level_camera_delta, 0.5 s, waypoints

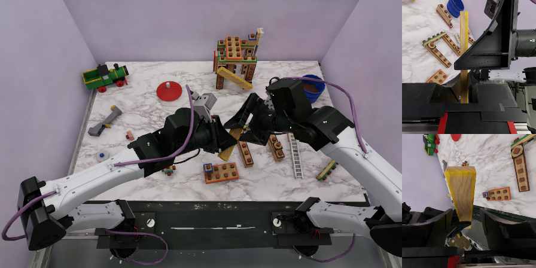R 108 580 333, -56 69 46, 70 69 -18, 71. L 89 584 304, 81 34 48, 56 -67 -48, 16. Camera 848, 0 88 48, 100 0 0

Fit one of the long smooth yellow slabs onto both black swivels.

R500498501501502501459 L500501500500500500484
